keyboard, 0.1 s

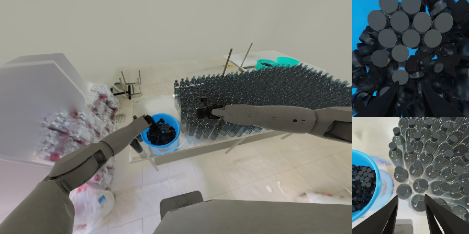R 176 540 475, -13 77 62, 98 0 19, 44. L -172 779 472, 23 96 13, 58 -3 -81, 34. Base. Head -11 50. Camera 857, -1 77 63, 100 1 0

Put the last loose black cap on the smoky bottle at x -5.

L> a1 r2 w3
